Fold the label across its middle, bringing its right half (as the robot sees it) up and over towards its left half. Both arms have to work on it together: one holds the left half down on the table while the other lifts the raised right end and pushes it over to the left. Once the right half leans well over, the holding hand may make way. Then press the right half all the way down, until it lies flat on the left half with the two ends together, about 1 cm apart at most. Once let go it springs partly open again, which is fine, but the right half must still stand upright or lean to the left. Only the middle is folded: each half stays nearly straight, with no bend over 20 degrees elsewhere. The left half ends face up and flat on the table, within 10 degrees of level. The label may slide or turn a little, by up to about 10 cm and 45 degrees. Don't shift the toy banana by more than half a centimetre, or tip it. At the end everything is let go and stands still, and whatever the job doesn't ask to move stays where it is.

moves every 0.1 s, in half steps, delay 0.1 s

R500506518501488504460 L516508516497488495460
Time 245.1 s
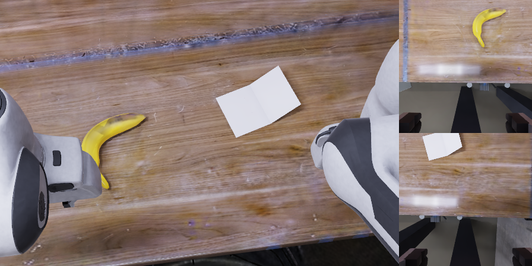C564 R563714341503600497598498518078e580625230 L440713322499600498599501514078e457625210

R497512534503476508460 L530518530495476489460
R496522556505466511460 L549528551492468485460
R494532570502462512460 L563540567488464482460
R492536572500466512481 L563544571488466484482
R489542577498464512500 L566548576486466484500
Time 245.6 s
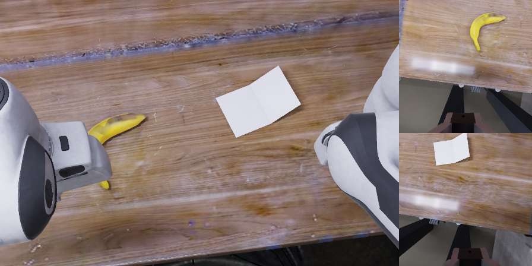C564 R564714346499600502595500532000e581623233 L445715327506600498596495529000e456623216

R487542581498462514500 L568548578486464484500
R486540575498466514500 L563544571488468484500
R485540577498466514500 L565544573488466484500
R487542579500464514500 L567546574488464482500
R486540575500466514500 L561542567488466484500
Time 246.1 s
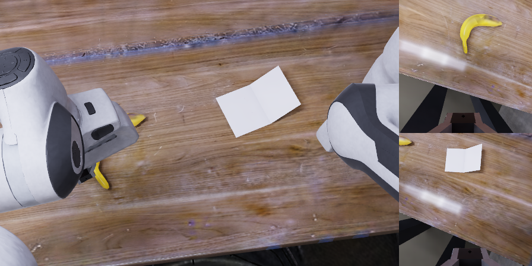C564 R563719358492600503585505552000e581620248 L456722339516598494587488548000e454619234

R487542577502466514500 L563546569488466482500
R487544579502464512500 L567548572488466482500
R488542573502466512500 L561544567490468484500
R490544575502466512500 L565548570488466484500
R489546579502464512500 L567550572488464484500
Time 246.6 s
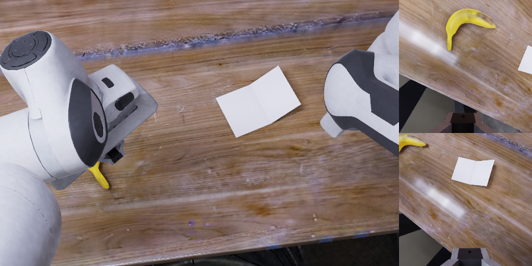C564 R562724369484599503572510569000e579619263 L466728349527596493573483566000e454619249

R490544575503466510500 L563546567490466484500
R489548577503466510500 L565550568490466484500
R489550579505464511500 L567552570490464483500
R490548573505466511500 L562548565490466484500
R490552575503466510500 L564552565490466484500
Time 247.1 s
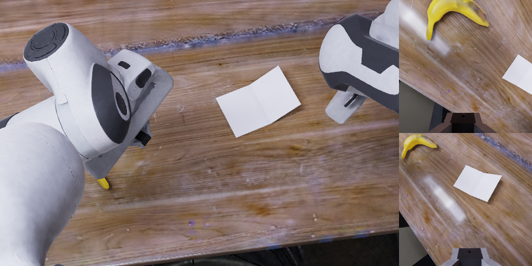C564 R561730381476597502554512583000e575620277 L477735360538593496556481581000e454622263

R490554575503464510500 L565554568488464482500
R490550569503466510500 L562550565490466484500
R490554569502466512500 L564554565490466484500
R492556572502464512500 L565558568490464484500
R495552566500466512500 L562554563490466484500
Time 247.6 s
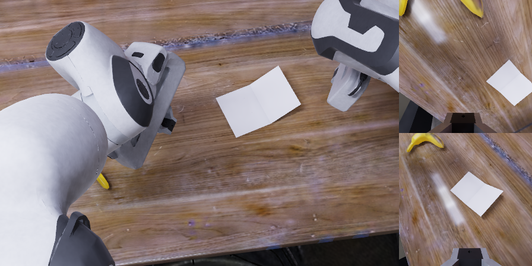C564 R559737392471596500535511593000e571625291 L487743370547588500536481591000e455626276

R493556568502466514500 L562558565490464484500
R491560567502464514500 L563560567490462483500
R490556561502466514500 L558558562490466484500
R488562561502466514500 L562562561490466484500
R486566561502464516500 L564566563490464483500
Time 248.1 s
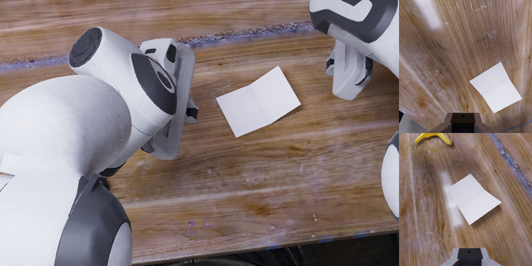C564 R558745401466594495514510599000e568632304 L497751380554584506515484598000e457633288

R484562556502466516500 L559562559492466485500
R484568554504466517500 L559568559490464484500
R483572552503464519500 L561572559490462483500
R484568546504466517500 L555568554490464484500
R482568540503466519500 L552568550490464484500
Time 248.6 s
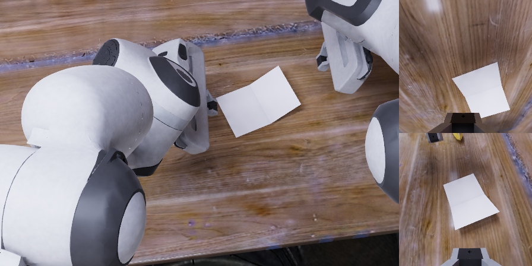C564 R556755409462592490492508599000e568640315 L506761389560579514493488599000e459642299

R483564532503466519500 L546564545490464484500
R484556526504468517500 L541558540492466485500
R489542521502478514500 L530544530493474489500
R490536517502480514500 L525540526495478489500
R490530513502480512500 L519534521495478489500
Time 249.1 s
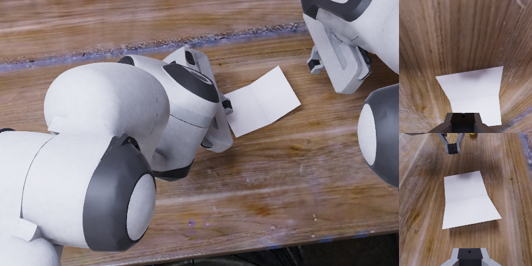C564 R554764413459590484473505596000e569648323 L513770394563575521474494596000e461652307

R490528511502482512500 L518532519495480491500
R493528509500484512500 L516530516497482492500
R495524507501486510500 L512524514499486494500
R495524507501488510500 L510524514499488494500
R495524505501488510500 L510524514499488494500
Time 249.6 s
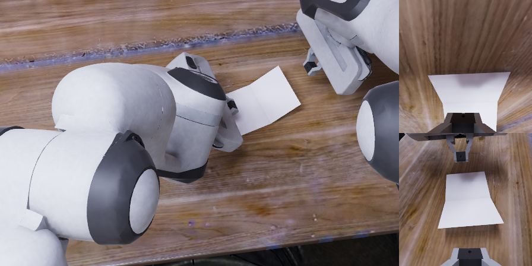C564 R552767413457589482464502593000e570651326 L516774396564573526464499593000e461656309

R495524505501488510500 L509524511501490494500
R495522505499490508500 L509524511501492494500
R497520506499492508500 L507522509501494496500
R497518506499494506500 L505518509
R497514504499494506500 L503514508
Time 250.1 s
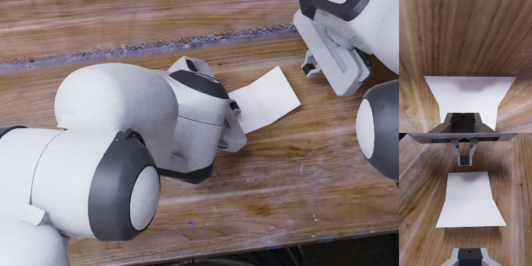C564 R552769414456588480460501592000e570653327 L517776397564572528460501591000e461658311

R499512504499496506500 L503512506
R499512504499496506500 L503510506
R499512504499496506500 L503510505
R499510504499496504500 L501508504
R499508504 L500506502
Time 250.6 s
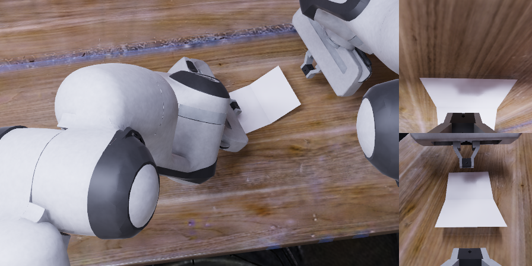C564 R552770414456587480459500591000e571654328 L517778398564571529458501591000e461659312

R499504504
R498500502
hold
L500496498
hold
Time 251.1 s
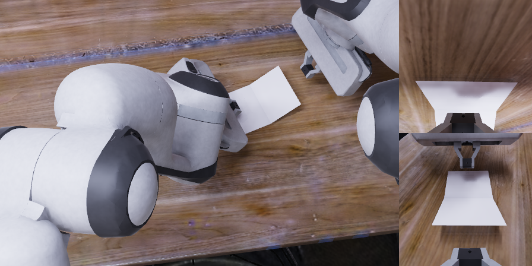C564 R552771414455587479458500591000e571655329 L517778398564571529458501591000e460660312

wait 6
R495508495 L498508500
R491518495500502500500 L498518502
R487530494 L495526503500502500500
R483540494500504500500 L494532503
R484538496 L493530505
R486540498 L495528507
R488538498 L499524510
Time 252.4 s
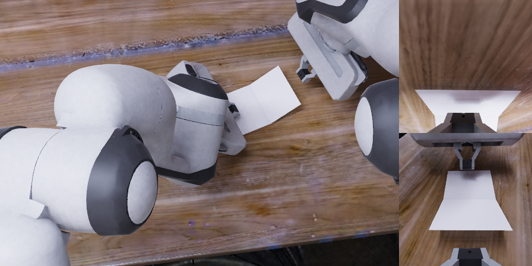C564 R550774413454586478458501591000e571657329 L516781397564571529459500591000e460661313

R490532501 L501520508
R490530501 L501520508
R488528500 L501520508
R490524501 L501518508
R488524500 L501518508
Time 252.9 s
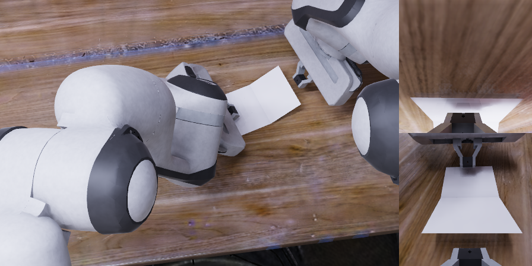C564 R549778412454586478458501591000e570659330 L516782398564571528459500591000e460663314

R488522500 L501518508
R490520501 L501518506
R490518501 L501518506
R492516501 L501516506
R494514501 L501516508
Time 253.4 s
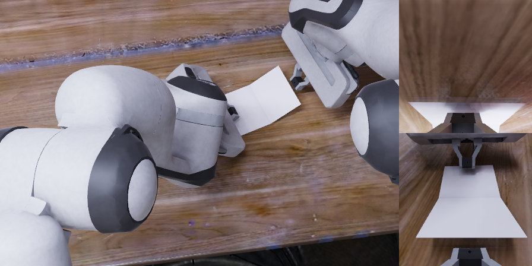C564 R547779412454586478458501591000e570659331 L516783398564571528459501591000e460663314

R494514501 L501514508
R496514501 L501514508
R496512499 L499512506
R496510499 L499508504
R498504500 L500506502
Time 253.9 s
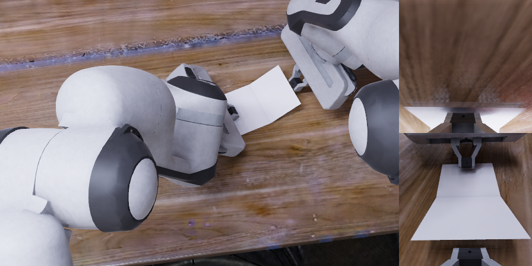C564 R547781412454586479459500591000e570660331 L516784399564571529459500591000e460664315

L500506498
L498506498
R502498500 L499506496
R502498500 L499506496
R502498500 L499506496
R502498500 L499506496
R502498500 L499506496
L499506496
L499506496
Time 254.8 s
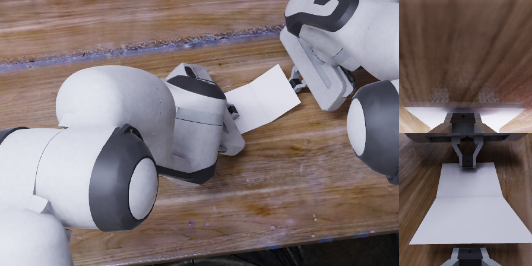C564 R547782412454587480459500591000e569660331 L516784399565571529459500591000e460665315

L501506496
L499506496
R488494496 L499504496
R479492491 L499504496
R465476487 L499504496
R456462482 L499504496
R449452477 L499504496
R444444470 L499504496
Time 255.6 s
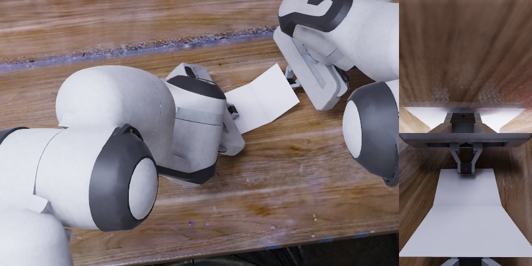C564 R542780412454587480458499591000e567659331 L516784399565570529459500591000e460665315

R436452463 L499504496
R433462458498506498500 L499504496
R433480457496506497500 L499504496
R437494457496506497500 L499504496
R447506462496506497500 L499504496
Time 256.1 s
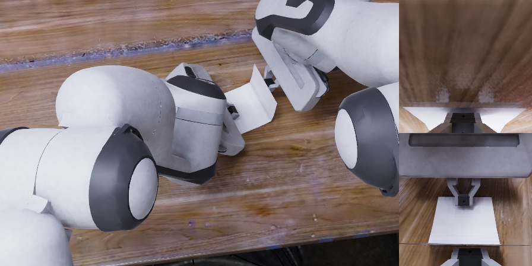C564 R530774407454587480457499590000e564654327 L516784399565570529459500591000e460665315

R456514468498506498500 L499504496
R467514475 L499504496
R474516480 L499504496
R482512487 L499486496
R485512490 L499470496
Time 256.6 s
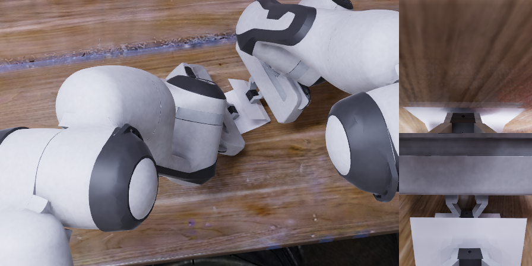C564 R523777403455587480457499590000e561654326 L516784399565570529459500591000e460665315

R487512494 L499462496
R487512494 L499454496
R486514496 L493452493
R484516496 L487450488
R484518496 L475450478
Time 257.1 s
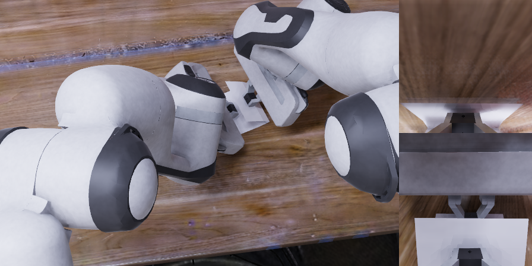C564 R523778402455587480458499591000e561654326 L516783400565570529459500591000e460664314

R484520498 L460450470
R486518498 L466452471
R488518498 L460452468
R488516500 L462452469
R488516500 L466454469
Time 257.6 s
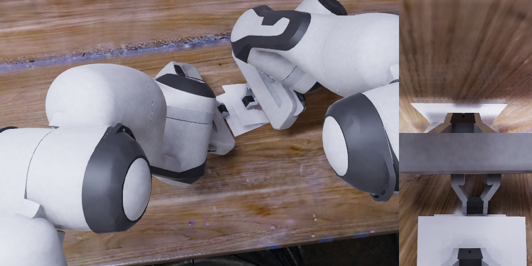C564 R522780401455587480458499591000e560655326 L510782398564571529458500591000e458661313

R486516500 L470456470
R486516500 L474456472
R486516500 L479458473
R486516502 L481458475
R488516502 L483458477
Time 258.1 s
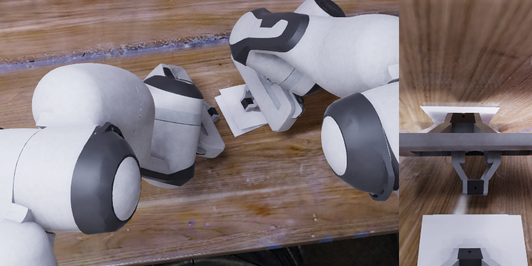C564 R521782401455587480458499591000e560655327 L506780396564571529458501591000e456658312

R488516502 L487460480
R488516502 L489462480
R487516504 L492462483
R487516504 L494464483
R489514505 L494464483
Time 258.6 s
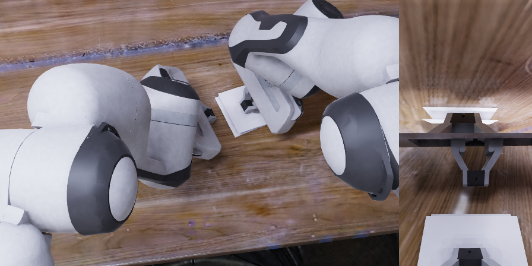C564 R521783400455587480458500591000e560656327 L504780395564571529459501591000e455657311

R489514507 L496464485
R487512506 L496464487
R487510506 L497470490
R487510506 L499482494
R487510506 L503494496
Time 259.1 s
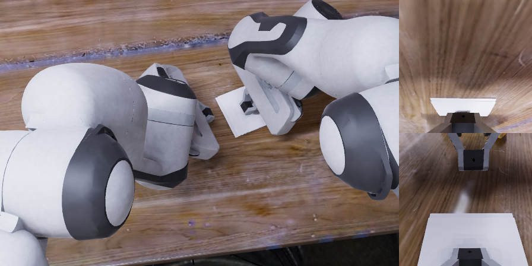C564 R521784400455587480458500591000e560656328 L503776393564571529459500591000e454654309

R489508507 L504502501
R493506507 L506506503
R497506506 L503508506
R501506504 L501508506
R504506503 L501508506
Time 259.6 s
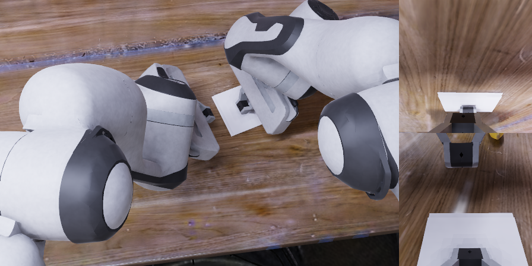C564 R519784401455587480459500591000e559657328 L504774392565571528460500591000e454652308

R504506501 L501508506
R504506499 L501508506
R504506499 L503506506
R504506499 L503502508
R504506499 L501500508
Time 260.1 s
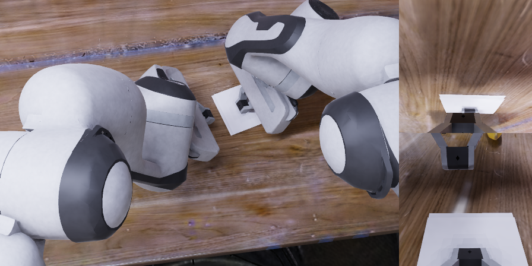C564 R519784401454587480460500592000e560658328 L504775392565571528459501591000e454653308

R504506499 L501500508
R504506499 L499500504
R504506499
R504506499
R504506499
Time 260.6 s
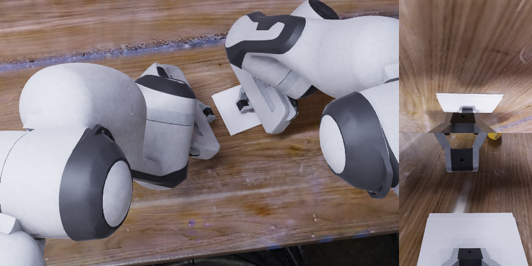C564 R519784401454587480460500592000e560658328 L504775393565570529459501591000e454653308

R504488499 L496490499500500502540
R504470499 L494482499500500502540
R508454499 L492466497500502502540
R512438500 L489450494500502502540
R524422503 L485438492500502502532
R534406503 L482430487500502502519
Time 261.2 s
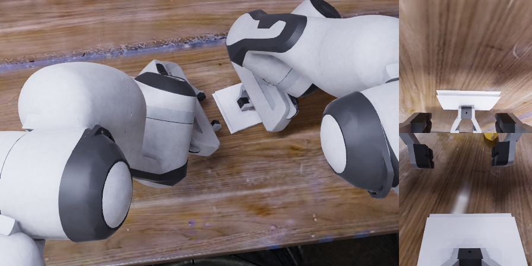C564 R520783403454587481461499592000e560657328 L503773395565570530458500591068e454652307

R542400504 L481434479
R548398503496494497500 L480440471
R545406498496494497500 L482448467496506501500
R537414493497494495500 L484456468496506499500
R528428488499494496500 L486466468496506499500
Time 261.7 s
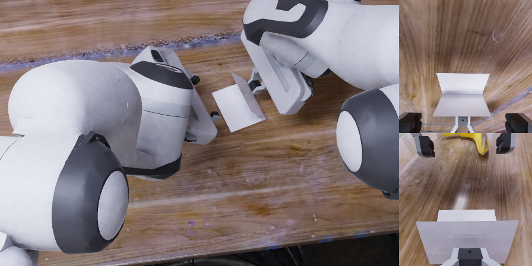C564 R525772407452586482462498592000e564652326 L502764396564570532457498590078e454647303

R518438484499494494500 L488472470496506499500
R513448482497494494500 L490478472494506501500
R511454477497494494500 L490482472494506501500
R511458477497494495500 L491484475496504501500
R513460480497494495500 L491486475496504501500
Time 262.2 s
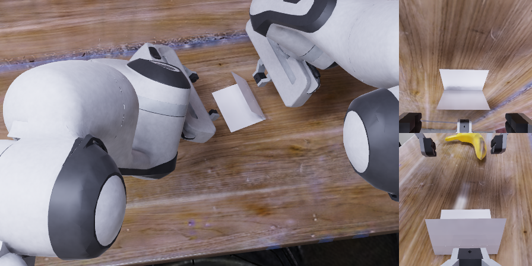C564 R527768408452586482461498592000e565650324 L501761395564570531457499590078e453645301

R513462480497494495500 L491486475496504501500
R513462480499496494500 L491486475496504501500
R513462480499496494500 L491486477
R513462480499496494500 L492488483
R511464479499496496500 L495494491
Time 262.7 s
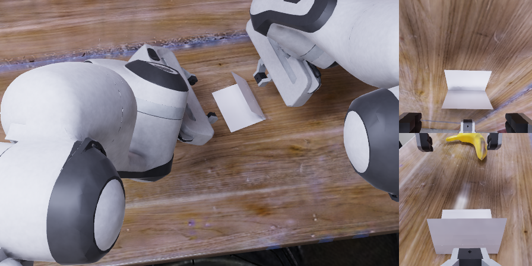C564 R527767407453586481461499592000e565650324 L500760393564571529458500591078e453643300

R506470483
R502482486 L504504503
R499494492 L505506505
R496504497 L505506505
R496508501 L503506505
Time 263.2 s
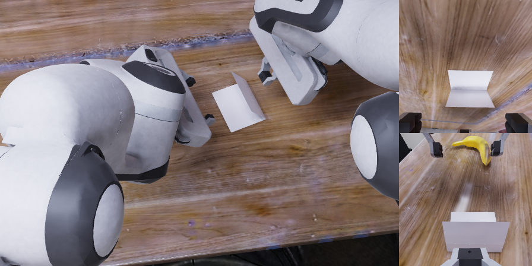C564 R529762405454586480460500591000e566646321 L500758391564571529459500591078e454641298

R497508506 L503506506
R499506508 L501506506
R499506508 L501506506
R499506508 L501506506
R499506508 L501504506
R499506508 L501504506
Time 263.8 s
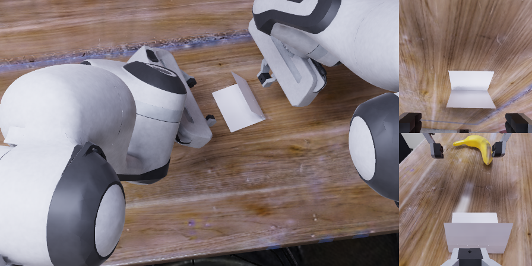C564 R529762404454587479459500591000e565646320 L500759391564571528459501591078e454642298

R499506508 L501502508
R497506508 L501500506
R497506506 L499500504
R497504506
R497502506
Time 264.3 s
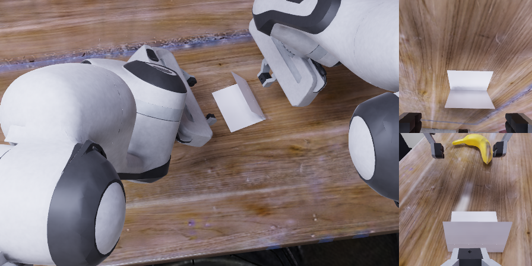C564 R529763404455587480460500591000e565646321 L500759392564571528459501591078e454642299

R497500504
hold
hold
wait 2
R500490500500500500540
R502480500500500500540
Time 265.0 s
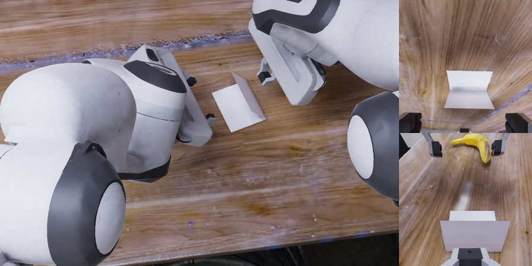C564 R529763405454587480460500591004e565646321 L500759392564571529459500591078e454642299

R508464501500500500540
R512450502498500500540
R514442498498500500532
R519436495498498500519
R521440491
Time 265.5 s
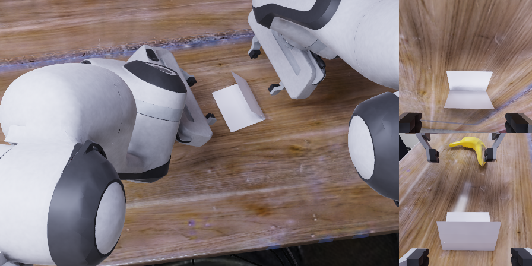C564 R528759408454587481460499592077e565646321 L500759392564571529459500591078e454642299

R522446487
R520456487
R520464485
R518474484
R516478484
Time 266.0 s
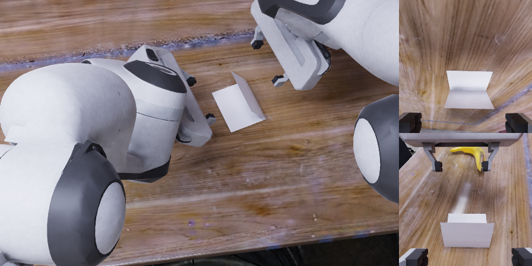C564 R529753408454587481459498591077e566643318 L500759392564571529459500591078e454642299

R516480484
R514480484
R514480484
R514482486
R510486487
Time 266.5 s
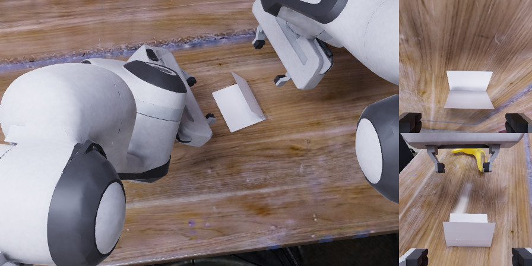C564 R530752408455587480459499591077e566643318 L500759392564571529459500591078e454642299

R506494489
R501500490
R499504494
R496504497
R496504501
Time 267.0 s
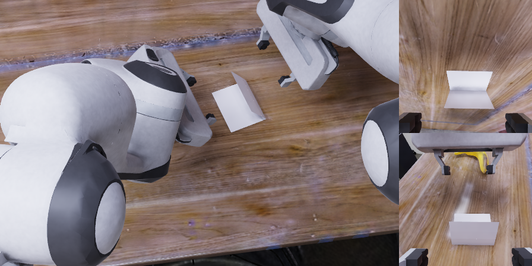C564 R532751406455587479459500591077e567641316 L500759392564571529459500591078e454642299

R495502503
R495502505
R497502506
R497502506
R499502506
R499502506
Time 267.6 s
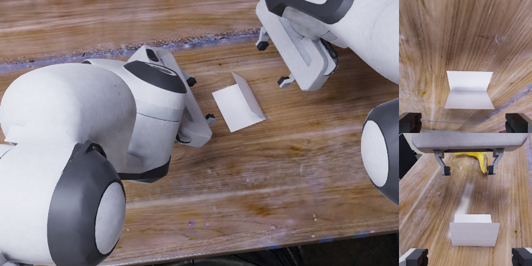C564 R531751406455587479459500591077e567641316 L500759392564571529459500591078e454642299

R499502504
hold
hold
hold
hold
